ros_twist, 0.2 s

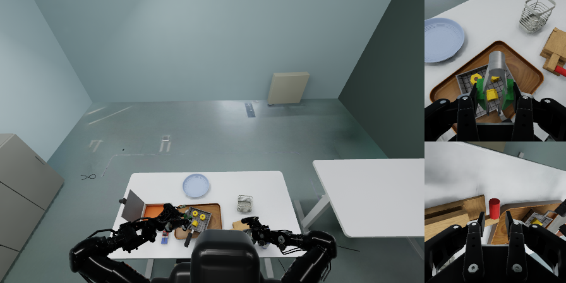R 286 -106 86, 21 48 -85, -27 87 42, 35. L 359 153 207, 48 -49 -73, -67 -74 6, 44. Camera -54 -2 1239, 69 1 -72, 0 -100 -2

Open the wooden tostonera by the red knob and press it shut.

right_twist: {linear: {x: 0.000, y: 0.000, z: 0.000}, angular: {x: 0.00, y: 0.00, z: 0.00}}
right_gripper: {position: 0.036}
left_twist: {linear: {x: -0.022, y: 0.019, z: -0.011}, angular: {x: 0.25, y: -0.08, z: -0.12}}
left_gripper: {position: 0.033}
